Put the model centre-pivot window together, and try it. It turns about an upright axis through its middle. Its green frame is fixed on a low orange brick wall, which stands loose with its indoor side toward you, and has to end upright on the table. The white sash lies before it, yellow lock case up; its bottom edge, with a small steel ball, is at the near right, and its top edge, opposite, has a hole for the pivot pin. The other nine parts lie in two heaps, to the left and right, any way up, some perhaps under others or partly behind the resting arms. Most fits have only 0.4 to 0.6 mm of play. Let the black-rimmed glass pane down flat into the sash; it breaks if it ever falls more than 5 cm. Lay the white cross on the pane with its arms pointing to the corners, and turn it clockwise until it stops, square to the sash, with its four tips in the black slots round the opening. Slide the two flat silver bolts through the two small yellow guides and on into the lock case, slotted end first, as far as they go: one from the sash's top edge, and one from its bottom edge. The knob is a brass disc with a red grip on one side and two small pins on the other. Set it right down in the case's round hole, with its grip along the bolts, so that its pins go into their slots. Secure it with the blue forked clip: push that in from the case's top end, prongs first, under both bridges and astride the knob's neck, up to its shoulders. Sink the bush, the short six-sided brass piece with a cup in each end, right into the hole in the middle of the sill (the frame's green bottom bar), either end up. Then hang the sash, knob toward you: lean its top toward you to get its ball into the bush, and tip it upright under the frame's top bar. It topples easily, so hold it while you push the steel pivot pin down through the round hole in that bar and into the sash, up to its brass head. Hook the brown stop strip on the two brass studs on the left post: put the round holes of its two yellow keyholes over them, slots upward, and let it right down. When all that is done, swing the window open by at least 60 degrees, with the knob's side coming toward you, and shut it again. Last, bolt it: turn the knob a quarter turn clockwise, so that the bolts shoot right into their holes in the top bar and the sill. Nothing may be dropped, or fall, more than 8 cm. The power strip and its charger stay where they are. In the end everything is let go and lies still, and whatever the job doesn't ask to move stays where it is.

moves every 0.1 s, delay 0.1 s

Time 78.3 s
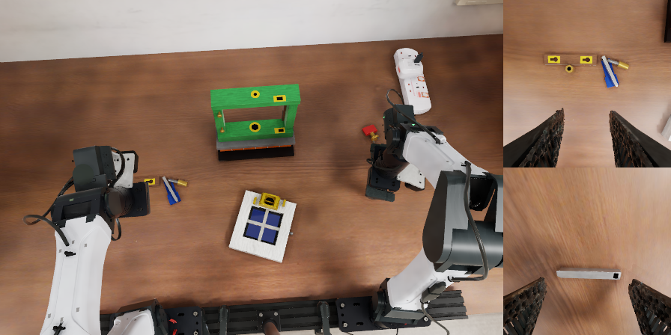C569 R578723327500600501479501402089 L435694308498594535600500507048

R500506499
R500507500
R500509500
R500508498
R500505499
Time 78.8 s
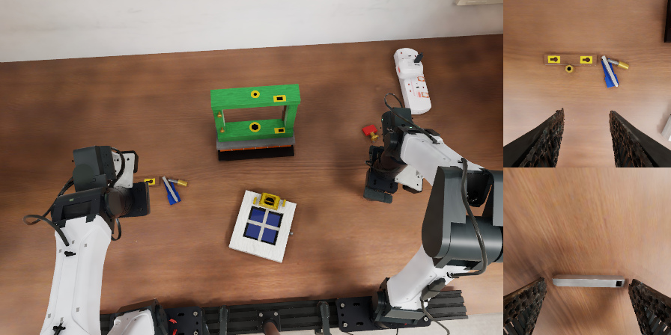C569 R578726327500600501478501403089 L435694308498594535600500507048

R500502499
hold
hold
R500501500500500500492
R500501500500500500492
R500500499500500500484
